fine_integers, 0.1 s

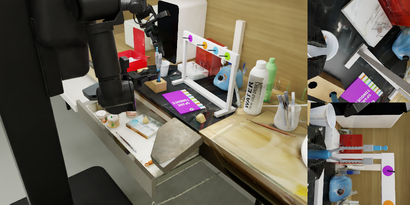R 406 3 104, 100 0 0, 0 -100 0, 18. L 535 138 124, 6 -58 -81, -80 -51 30, 16. Camera -380 -1075 737, 49 70 -52, 81 -58 -1
40602,271,10365,22230,-61,22169,1780,53512,13776,12352,23179,-11386,4431,1624

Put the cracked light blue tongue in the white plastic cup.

40378,299,9627,22257,34,22199,0,53513,13773,12358,23167,-11379,4435,1584
